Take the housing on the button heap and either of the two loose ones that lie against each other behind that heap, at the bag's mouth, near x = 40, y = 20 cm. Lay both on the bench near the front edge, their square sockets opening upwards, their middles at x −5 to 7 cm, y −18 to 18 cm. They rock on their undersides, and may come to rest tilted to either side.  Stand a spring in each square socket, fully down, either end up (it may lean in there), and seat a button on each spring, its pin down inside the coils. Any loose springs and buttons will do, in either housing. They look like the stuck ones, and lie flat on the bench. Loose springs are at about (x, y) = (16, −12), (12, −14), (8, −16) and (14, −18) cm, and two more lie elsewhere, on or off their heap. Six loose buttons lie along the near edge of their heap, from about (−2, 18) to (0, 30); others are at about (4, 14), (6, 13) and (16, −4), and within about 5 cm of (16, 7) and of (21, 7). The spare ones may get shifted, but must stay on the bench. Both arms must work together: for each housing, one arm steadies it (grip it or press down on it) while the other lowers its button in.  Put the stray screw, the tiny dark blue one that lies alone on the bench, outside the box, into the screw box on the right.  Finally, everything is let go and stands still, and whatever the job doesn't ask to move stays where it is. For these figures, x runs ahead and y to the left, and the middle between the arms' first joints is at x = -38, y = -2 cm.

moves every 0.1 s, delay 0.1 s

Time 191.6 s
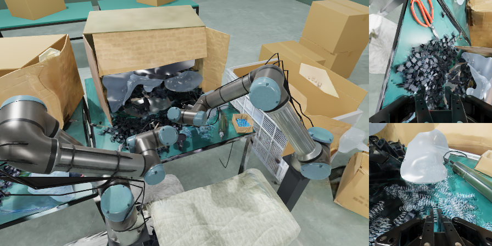C542 R522753524540573555581500441010 L467716463474567570453428551043

R500497499
R500497499
hold
hold
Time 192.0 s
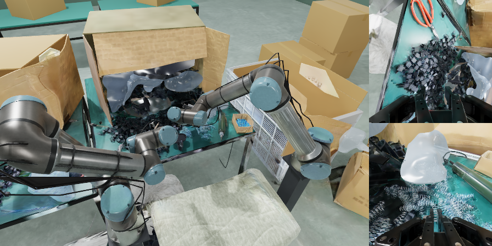C542 R522752524540573555581500441010 L467716463474567570453428551043

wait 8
R498501500
R496501499
R493501497
R491500496
R491500495
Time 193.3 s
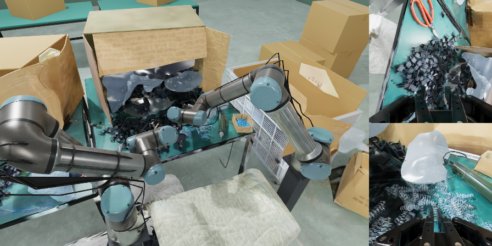C542 R522752523540573555581500441010 L467716463474567570453428551043

R491500495
R491501494
R492501494
R492501494
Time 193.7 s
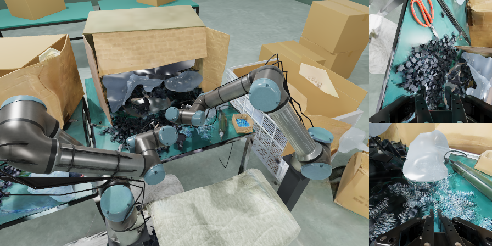C542 R520751522540573555581500441010 L467716463474567570453428551043

R494500496
R495500496
R495500496
R495500496
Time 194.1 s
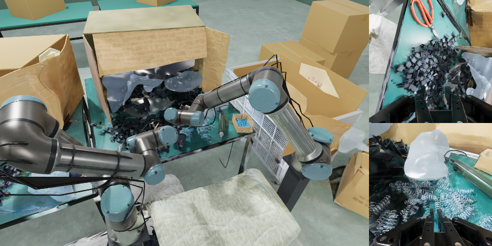C542 R518751521540573555581500441010 L467716463474567570453428551043

R495501496
R495501496
R496501497
R496501497
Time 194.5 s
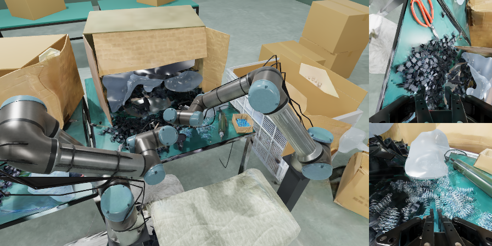C542 R517751520540573555581500441010 L467716463474567570453428551043

R497500498
R497500498
R497500497
R496500497
